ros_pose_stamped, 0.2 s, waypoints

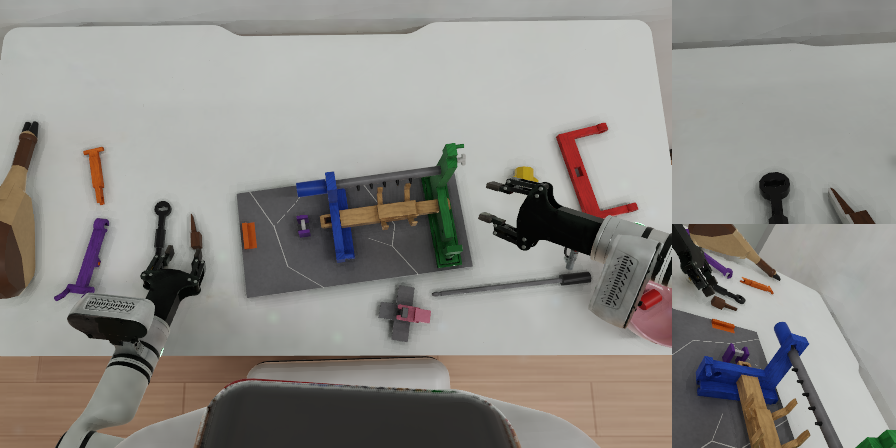R 321 -204 178, 46 75 -48, 82 -16 55, 39. L 278 264 36, 81 -11 -58, -14 -99 -1, 40. Camera 145 3 861, 22 1 -98, -2 -100 -2
right_pose: {position: {x: 0.3211, y: -0.2039, z: 0.1776}, orientation: {x: -0.570, y: -0.642, z: -0.504, w: 0.089}}
right_gripper: {position: 0.0387}
left_pose: {position: {x: 0.2778, y: 0.2637, z: 0.0360}, orientation: {x: 0.886, y: -0.065, z: 0.459, w: 0.028}}
left_gripper: {position: 0.0401}

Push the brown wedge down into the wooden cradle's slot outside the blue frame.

right_pose: {position: {x: 0.3206, y: -0.2034, z: 0.1779}, orientation: {x: -0.570, y: -0.642, z: -0.505, w: 0.089}}
right_gripper: {position: 0.0400}
left_pose: {position: {x: 0.2895, y: 0.2601, z: 0.0333}, orientation: {x: 0.876, y: -0.062, z: 0.478, w: 0.032}}
left_gripper: {position: 0.0406}
